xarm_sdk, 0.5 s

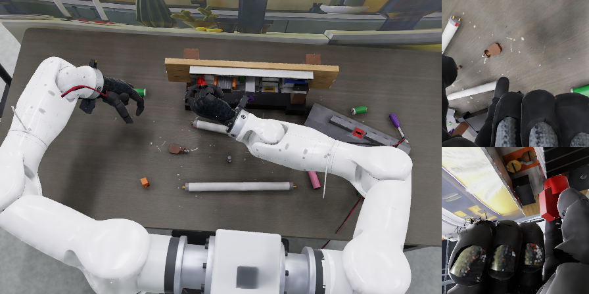R 497 141 232, 69 43 -58, -6 -77 -64, 6, tips 15 -150 195, 11 -156 187, 2 -128 109, 15 -127 98, 24 -125 89. L 415 331 186, -67 -46 -59, 72 -17 -68, 48, tips -26 128 197, -16 185 192, -18 123 105, -6 123 92, 0 126 80. Camera -41 48 1253, 34 1 -94, 7 -100 1
right.set_servo_cartesian([496.7, 141.4, 231.8, -132.3, -30.2, -33.6])
right.set_gripper_position(60)
right.move_thumb(15.2, -149.5, 195.3)
right.move_index(11.0, -156.4, 187.0)
right.move_middle(2.3, -128.3, 109.4)
right.move_ring(15.1, -127.2, 97.9)
right.move_little(24.3, -125.1, 89.4)
left.set_servo_cartesian([415.1, 330.8, 186.2, -131.0, 26.4, 103.5])
left.set_gripper_position(456)
left.move_thumb(-26.5, 127.9, 196.5)
left.move_index(-16.0, 184.9, 192.1)
left.move_middle(-18.2, 122.7, 104.8)
left.move_ring(-6.1, 123.0, 92.5)
left.move_little(-0.3, 126.0, 80.1)

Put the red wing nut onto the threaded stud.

right.set_servo_cartesian([499.6, 140.6, 231.4, -116.3, -18.1, -40.6])
right.set_gripper_position(0)
right.move_index(10.9, -156.6, 187.2)
left.set_servo_cartesian([415.2, 330.8, 186.1, -131.1, 26.4, 103.5])
left.set_gripper_position(474)
left.move_thumb(-26.1, 127.9, 196.5)
left.move_index(-15.6, 184.5, 191.9)
left.move_ring(-6.0, 123.0, 92.6)
